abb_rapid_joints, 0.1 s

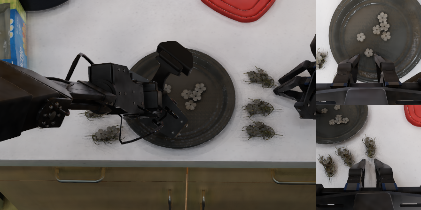R joints -4 55 4 84 43 -138, 502 -195 18, 35 65 -67, 88 -48 0, 21. L joints -31 46 10 60 8 -47, 451 47 20, 45 -15 -88, -61 -77 -18, 34. Camera -1 -1 852, 48 5 -88, 3 -100 -4
T_ROB_R: MoveAbsJ [-4.2,54.8,4.4,83.7,43.1,-138.0], vmax, fine, tool0;
T_ROB_R: g_MoveTo 20.5;
T_ROB_L: MoveAbsJ [-31.0,46.0,10.1,59.7,7.8,-47.3], vmax, fine, tool0;
T_ROB_L: g_MoveTo 34.0;

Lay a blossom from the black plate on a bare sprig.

T_ROB_R: g_MoveTo 19.8;
T_ROB_L: MoveAbsJ [-30.6,45.1,8.7,36.6,8.0,-23.4], vmax, fine, tool0;
T_ROB_L: g_MoveTo 34.5;
